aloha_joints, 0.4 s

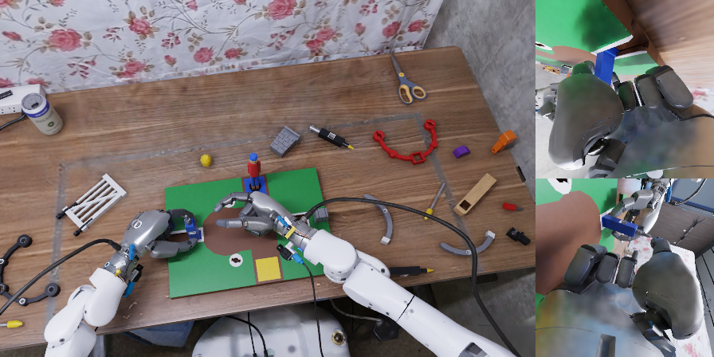R joints -52 -34 -38 -106 23 -3 -4, 481 83 146, -12 98 -14, -87 -3 49, 31, tips -68 -145 225, -66 -188 228, -24 -140 128, -9 -151 127, 10 -155 115. L joints 59 43 19 -81 27 -33 4, 493 158 51, 2 -64 -77, 100 -2 5, 36, tips -68 150 209, -68 195 209, -31 151 116, -11 156 108, 6 158 101. Camera 112 38 1037, 45 -8 -89, -17 -98 0
[1.024, 0.745, 0.324, -1.420, 0.463, -0.581, 0.076, 0.38, -0.068, 0.150, 0.209, -0.068, 0.195, 0.209, -0.031, 0.151, 0.116, -0.011, 0.156, 0.108, 0.006, 0.158, 0.101, -0.916, -0.594, -0.667, -1.846, 0.400, -0.047, -0.071, 0.33, -0.068, -0.145, 0.225, -0.066, -0.188, 0.228, -0.024, -0.140, 0.128, -0.009, -0.151, 0.127, 0.010, -0.155, 0.115]

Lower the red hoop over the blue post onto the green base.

[1.041, 0.774, 0.300, -1.448, 0.432, -0.576, 0.053, 0.41, -0.068, 0.151, 0.209, -0.067, 0.194, 0.209, -0.031, 0.151, 0.116, -0.011, 0.156, 0.108, 0.006, 0.158, 0.101, -0.916, -0.594, -0.667, -1.846, 0.400, -0.047, -0.071, 0.32, -0.068, -0.145, 0.225, -0.066, -0.188, 0.228, -0.024, -0.140, 0.128, -0.009, -0.151, 0.127, 0.010, -0.155, 0.115]
